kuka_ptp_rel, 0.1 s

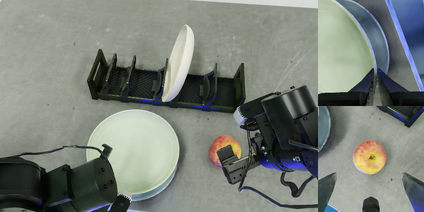R joints 35 64 47 -41 2 1, 237 -149 124, 41 26 -87, 54 -84 0, 88. L joints -69 64 35 -40 -22 48, 144 113 77, 46 -19 -87, -80 34 -50, 4. Camera -36 -19 623, 58 8 -81, 14 -99 0

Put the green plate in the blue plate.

R: GRIP(87.8)
L: PTP_REL {A1 1.05, A2 1.17, A3 -0.83, A4 1.89, A5 0.83, A6 0.84}
L: GRIP(0.0)
